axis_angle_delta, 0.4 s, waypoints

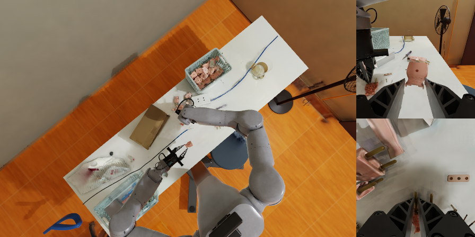R 409 -174 13, -1 0 -100, -96 -29 1, 3. L 265 -48 102, 0 -97 -23, -100 0 0, 27. Camera 394 -83 1129, 3 -5 -100, -65 -76 1

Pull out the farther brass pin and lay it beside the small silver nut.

right position: 0.0 -0.1 3.0; rotation: -0.74 -0.29 -0.61 0.2; gripper: 0.0
left position: 0.0 0.0 0.0; gripper: 2.1
